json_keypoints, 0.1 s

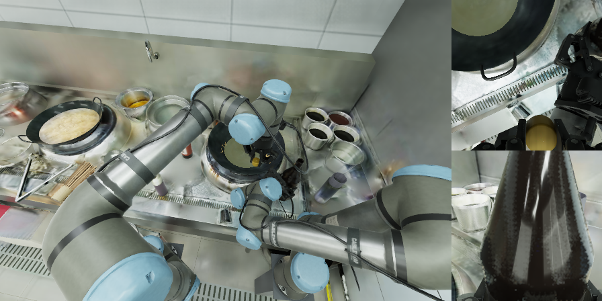R 351 -262 261, 51 -79 -34, -84 -55 0, 78. L 321 -82 436, 1 0 -100, -48 -88 0, 30. Camera -109 11 1011, 63 4 -77, 9 -100 2
{"right": {"points": [289.4, -167.5, 301.0, 392.2, -235.4, 260.6, 309.9, -288.9, 260.6]}, "left": {"points": [320.3, -81.9, 556.0, 308.8, -103.9, 435.9, 333.0, -59.9, 436.1]}}

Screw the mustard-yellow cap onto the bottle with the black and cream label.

{"right": {"points": [289.5, -167.4, 301.0, 375.2, -246.5, 260.6, 326.9, -277.8, 260.6]}, "left": {"points": [323.5, -148.4, 583.3, 323.1, -158.4, 463.3, 324.4, -138.2, 463.4]}}
